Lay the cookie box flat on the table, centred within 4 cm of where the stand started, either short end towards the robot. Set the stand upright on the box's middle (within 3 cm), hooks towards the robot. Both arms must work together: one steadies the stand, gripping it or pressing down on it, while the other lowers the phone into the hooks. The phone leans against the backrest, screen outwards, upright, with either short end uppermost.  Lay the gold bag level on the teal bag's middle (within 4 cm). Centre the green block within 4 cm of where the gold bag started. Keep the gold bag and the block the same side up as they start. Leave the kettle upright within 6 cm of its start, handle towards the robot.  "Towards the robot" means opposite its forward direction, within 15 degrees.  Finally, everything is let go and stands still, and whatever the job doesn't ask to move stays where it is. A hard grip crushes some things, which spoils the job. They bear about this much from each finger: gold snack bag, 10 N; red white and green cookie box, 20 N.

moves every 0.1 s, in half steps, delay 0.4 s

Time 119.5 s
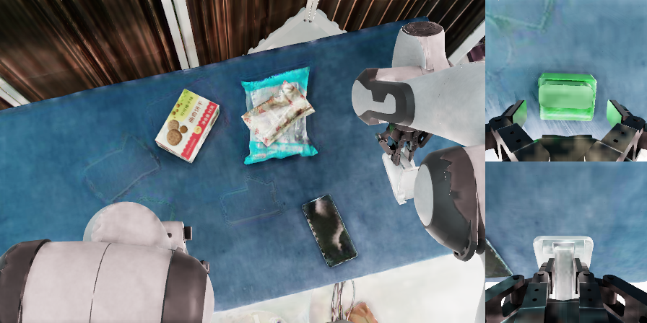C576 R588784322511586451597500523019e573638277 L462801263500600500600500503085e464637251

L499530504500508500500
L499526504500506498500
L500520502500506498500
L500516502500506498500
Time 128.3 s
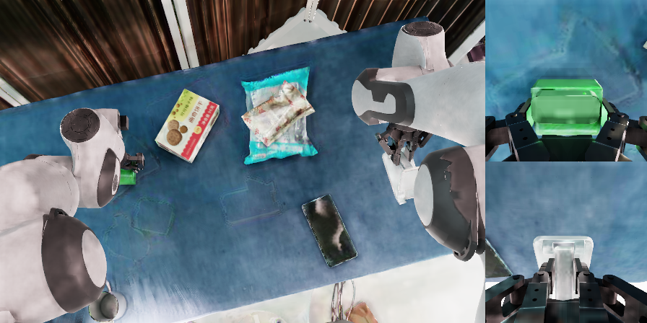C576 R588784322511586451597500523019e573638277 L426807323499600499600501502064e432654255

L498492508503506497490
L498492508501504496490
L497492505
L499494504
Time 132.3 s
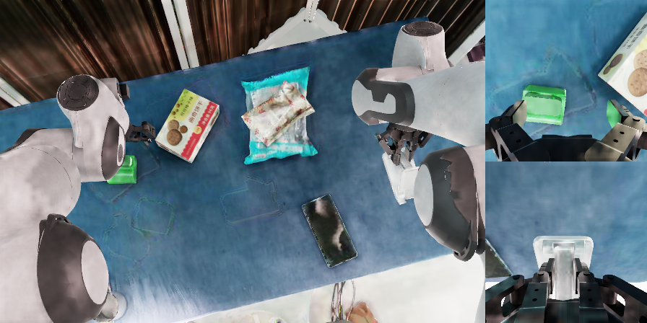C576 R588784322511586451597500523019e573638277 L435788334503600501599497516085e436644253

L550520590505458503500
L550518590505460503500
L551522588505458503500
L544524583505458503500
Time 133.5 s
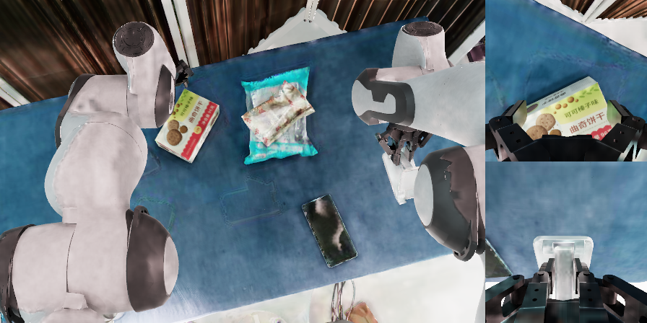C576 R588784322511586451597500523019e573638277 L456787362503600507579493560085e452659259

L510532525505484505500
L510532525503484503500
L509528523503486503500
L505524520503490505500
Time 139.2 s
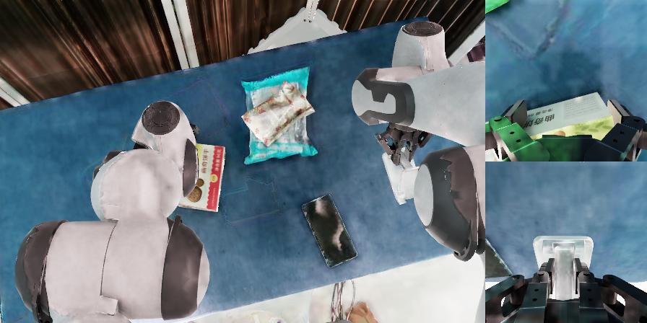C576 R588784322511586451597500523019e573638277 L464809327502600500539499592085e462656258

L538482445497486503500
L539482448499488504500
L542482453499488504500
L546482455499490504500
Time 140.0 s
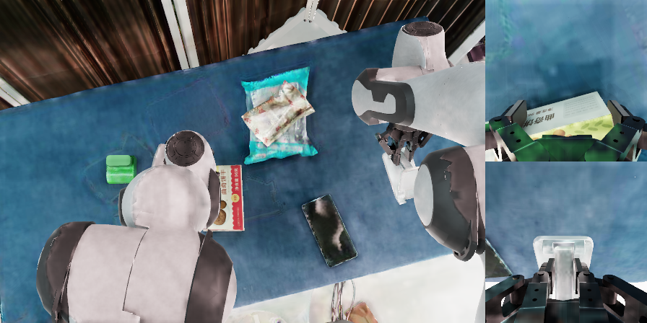C576 R588784322511586451597500523019e573638277 L476809312502600500526500597085e470651256

L537484484
L535484490
L531486493
L530486495
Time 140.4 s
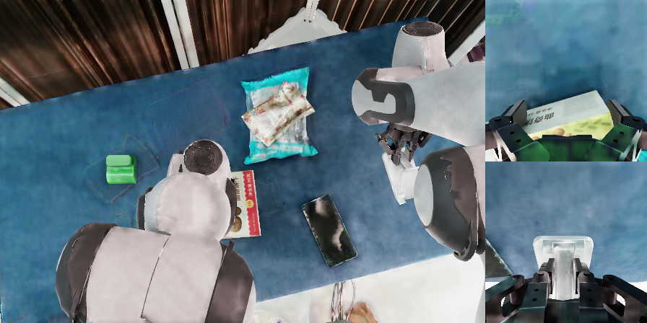C576 R588784322511586451597500523019e573638277 L483808309502600500522500598085e475650254

L521486497499498504500
L521488499
L520488503
L521488505500498502500
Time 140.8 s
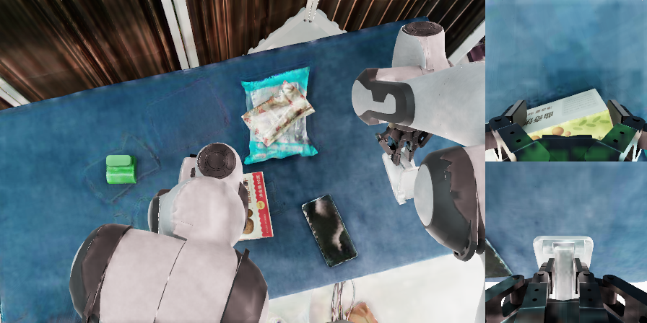C576 R588784322511586451597500523019e573638277 L490808307502600500520500598085e479649253

L523488506
L523490508
L523490508498496501500
L517492506
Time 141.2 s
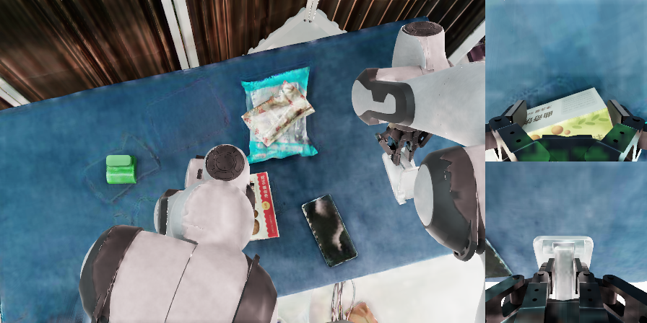C576 R588784322511586451597500523019e573638277 L492808306501600500519499598085e482649252

L511492505
L507494504
L503494503
L503494503
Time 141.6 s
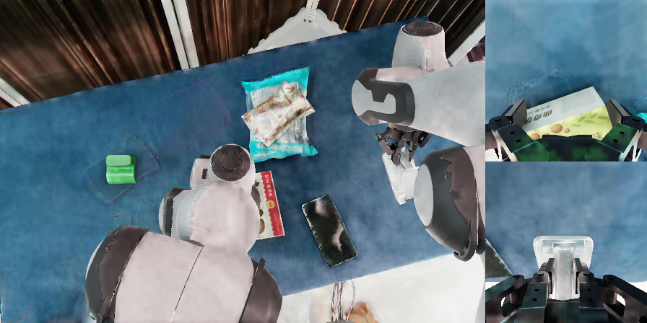C576 R588784322511586451597500523019e573638277 L495807307501600501518499598085e483649251

L503494503
L505494503
L505494503
L504496501
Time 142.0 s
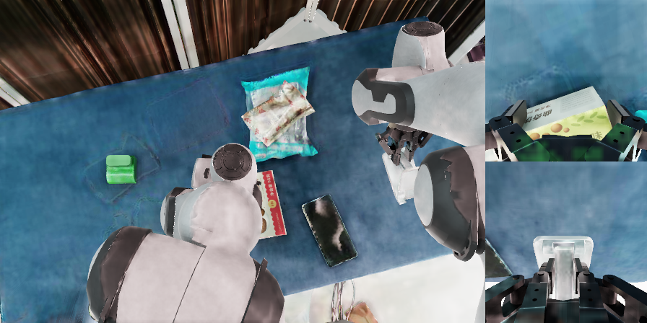C576 R588784322511586451597500523019e573638277 L496807307501600501517499598085e484649251

hold
hold
hold
hold
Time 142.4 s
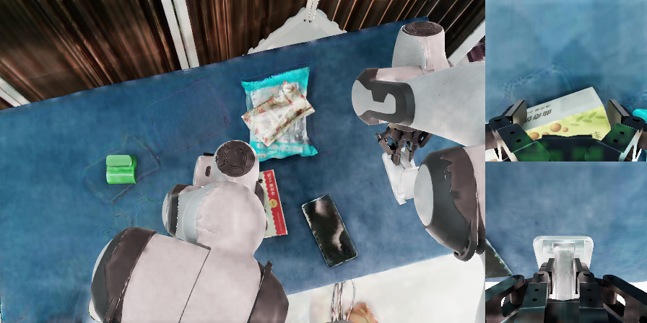C576 R588784322511586451597500523019e573638277 L496807308500600500517500599085e485649251

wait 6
L491496502
L482494508
L479482509
L479470511
L484452508
L489438503
L492430500500506500500
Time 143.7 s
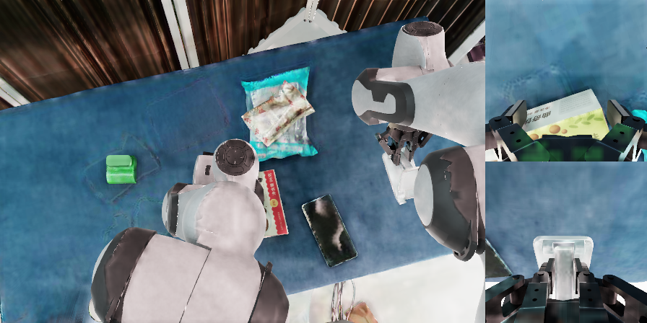C576 R588784322511586451597500523019e573638277 L495806308500600500516500599085e485649250

L493426496500506500500
L518440484500520500500
L542456473500534502500
L569476463500546502500
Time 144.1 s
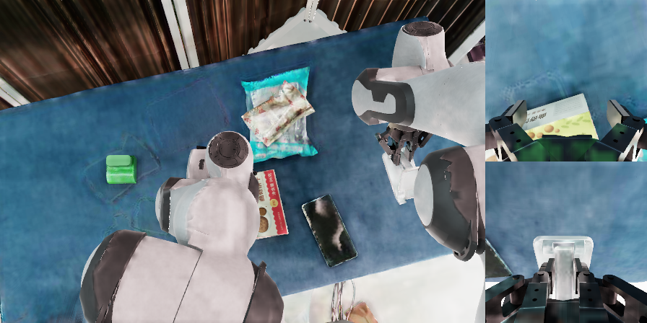C576 R588784322511586451597500523019e573638277 L493801310501600500514500599085e483645249

L586492459501552502500
L568500467501544502500
L567504471501544502500
L566502475501548502500
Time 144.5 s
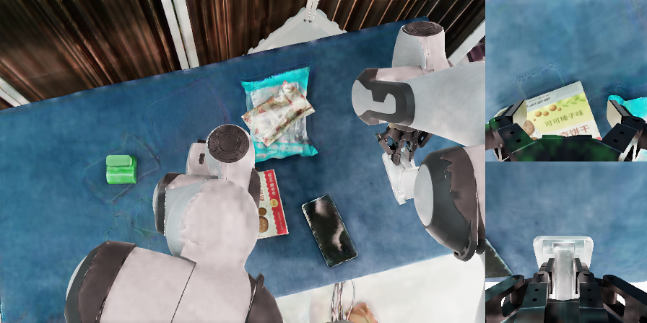C576 R588784322511586451597500523019e573638277 L496791310502600500521500598085e483637246

L549502483503540503500
L560502480504544501500
L569500478504548501500
L558500483504540501500
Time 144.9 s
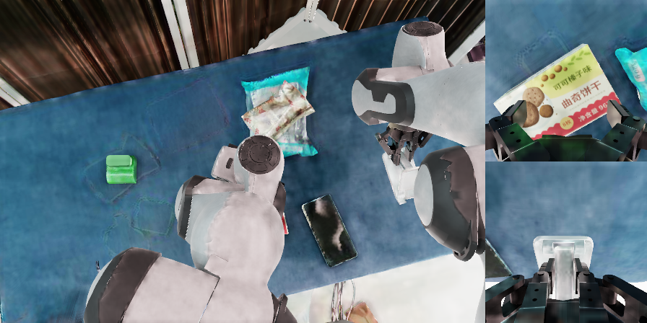C576 R588784322511586451597500523019e573638277 L508791304501600499539501592085e487636243

L566500483504544501500
L574500483504548501500
L560500490504540501500
L569504488502544500500
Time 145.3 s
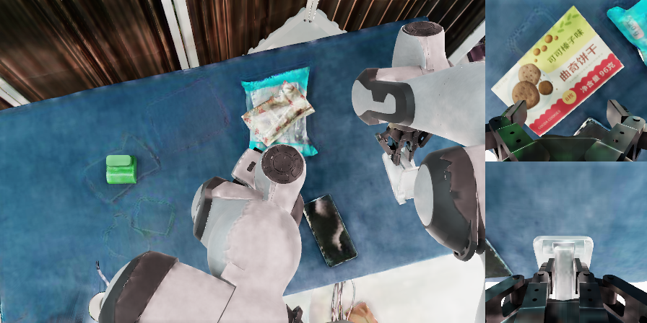C576 R588784322511586451597500523019e573638277 L517791300501600498555501583085e491636241

L574506485502550500500
L578512484502556500500
L580518484502558500500
L576532485504554501500
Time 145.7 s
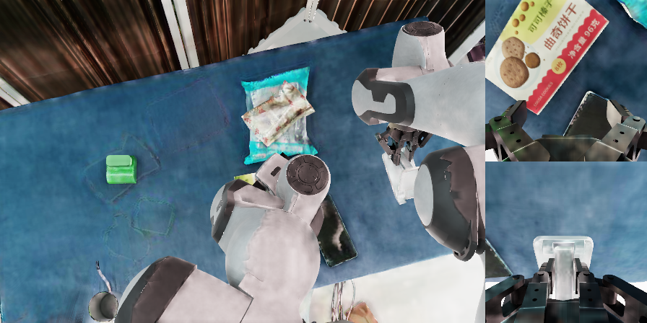C576 R588784322511586451597500523019e573638277 L527790295501600499569500572085e494636239

L569544488504546501500
L553548494504536501500
L538556503502524500500
L527558509502516500500
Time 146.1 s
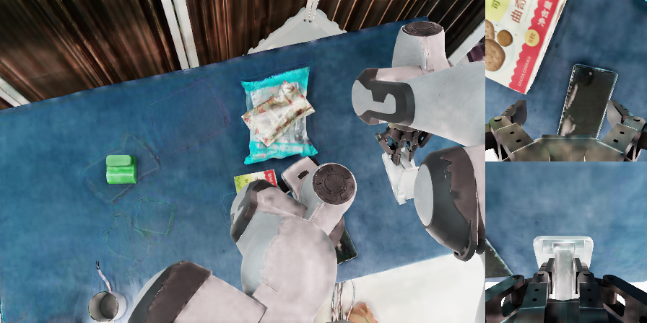C576 R588784322511586451597500523019e573638277 L536789292501600498582500557085e497636237

L520558513504512501500
L517554514504512501500
L518548512504512501500
L520544513504512499500
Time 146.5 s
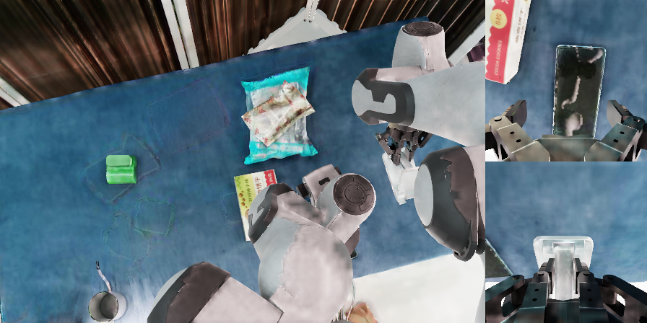C576 R588784322511586451597500523019e573638277 L544793288501600498590500543085e500639236

L520540513504510499500
L518540512504510499500
L518540512506510499500
L518534512506510499500
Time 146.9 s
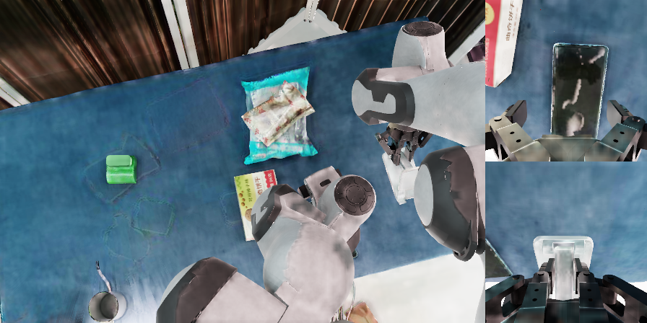C576 R588784322511586451597500523019e573638277 L545797288500600497591501542085e502643238

L516530512506510499500
L513524513506510499500
L511522515506508499500
L511520515506508499500
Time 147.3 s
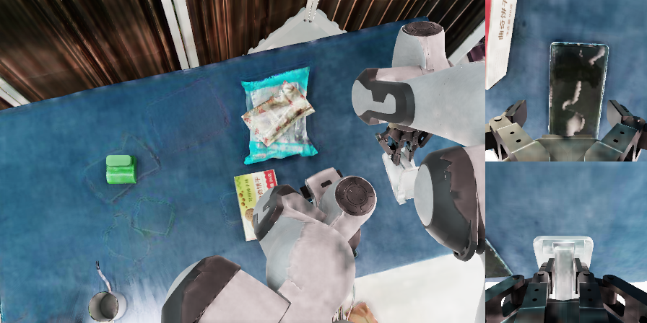C576 R588784322511586451597500523019e573638277 L546800288500600497591501542085e503646238

L507518512504506499500
L506516510
L503510505
L501502502
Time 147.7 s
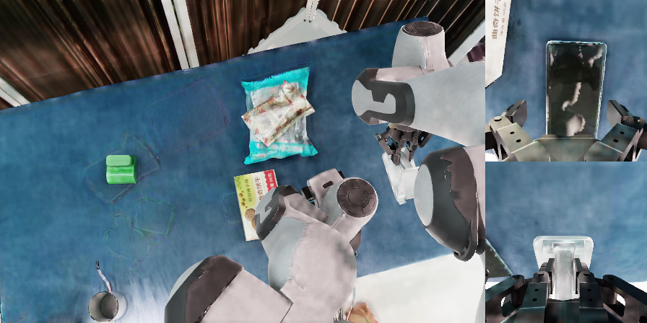C576 R588784322511586451597500523019e573638277 L547801288500600498592500540085e503647238

hold
L498494500
L498494500
L499494498
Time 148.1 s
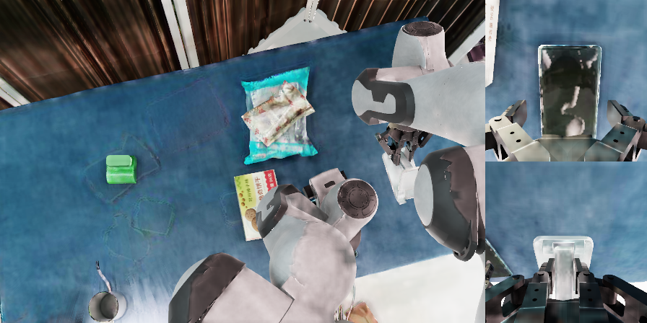C576 R588784322511586451597500523019e573638277 L548804289501600500593500538085e504650239

L499494498
L499494498
L499494498
L499494498
L499494498
L497494497
L497496495
L495498495
L495498495
L495498495
L497498495
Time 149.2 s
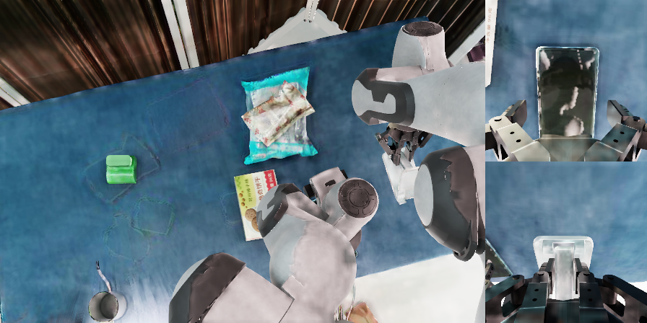C576 R588784322511586451597500523019e573638277 L548804290501600500592499538085e504650239

hold
hold
hold
hold
